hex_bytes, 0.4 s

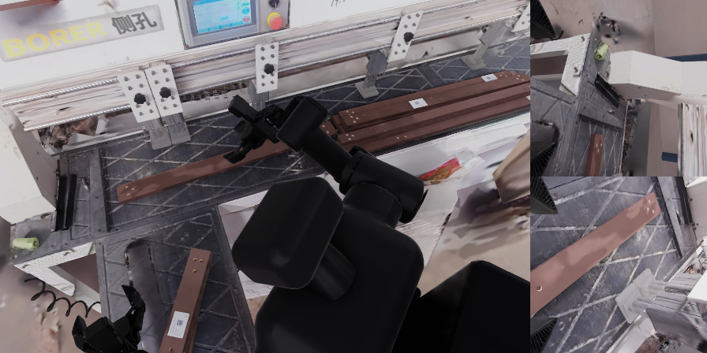R -117 879 700, -67 72 20, 25 -4 97, 108. L -396 866 219, -60 30 74, 78 0 63, 108. Camera 1032, 0 84 55, 100 0 0

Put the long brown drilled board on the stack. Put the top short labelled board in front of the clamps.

77682A91489A44C5E300069FA0B5984526A69C80A8
